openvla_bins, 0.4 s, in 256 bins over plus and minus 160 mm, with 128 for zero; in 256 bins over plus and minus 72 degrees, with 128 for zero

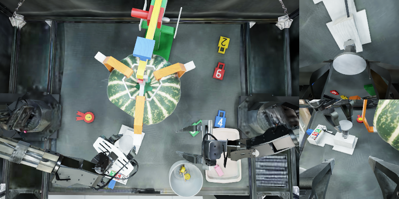R 99 142 656, -90 3 44, 2 -100 9, 61. L -83 160 729, 24 -16 96, -76 -64 9, 55. Camera 853, 0 -9 -100

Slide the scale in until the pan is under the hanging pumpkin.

128 128 128 128 128 128 255 128 128 127 128 128 128 255
